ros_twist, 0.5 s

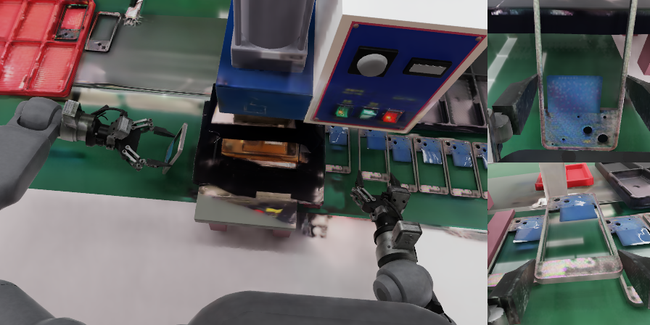R 470 -244 57, 93 1 -36, 2 -100 0, 77. L 468 258 90, -1 -95 -31, -100 1 0, 76. Camera 91 43 878, 42 4 -91, 10 -100 0

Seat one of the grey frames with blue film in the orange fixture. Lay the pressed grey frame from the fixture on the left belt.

right_twist: {linear: {x: 0.000, y: 0.000, z: 0.000}, angular: {x: 0.00, y: 0.00, z: 0.00}}
right_gripper: {position: 0.063}
left_twist: {linear: {x: 0.001, y: 0.000, z: 0.000}, angular: {x: 0.00, y: 0.00, z: 0.00}}
left_gripper: {position: 0.063}
